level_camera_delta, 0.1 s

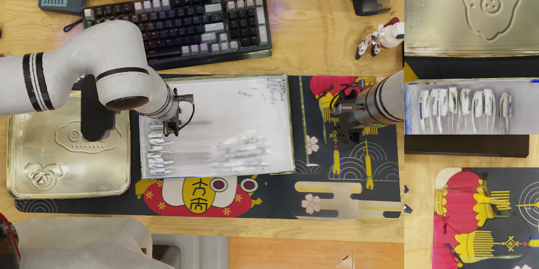R 218 624 84, 0 100 0, 4 0 -100, 18. L -80 683 103, 6 100 1, -4 0 100, 17. Camera 714, -4 99 10, 100 4 0

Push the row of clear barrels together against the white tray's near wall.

R500500500500500500500 L497499503500500503501
